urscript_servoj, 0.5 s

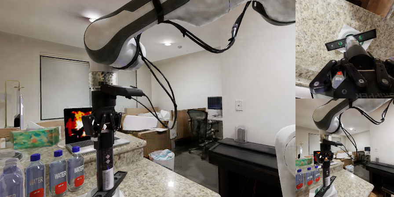R joints 16 -12 5 -125 2 113 7, 455 180 247, 0 0 -100, -24 97 0, 51. Camera 39 399 377, 71 -70 2, -70 -71 -2
servoj([0.2735, -0.2119, 0.0948, -2.1843, 0.0282, 1.9791, 0.1303])
rq_move(107)

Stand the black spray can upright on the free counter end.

servoj([0.2725, -0.2357, 0.0918, -2.0586, 0.0284, 1.8288, 0.1298])
rq_move(222)
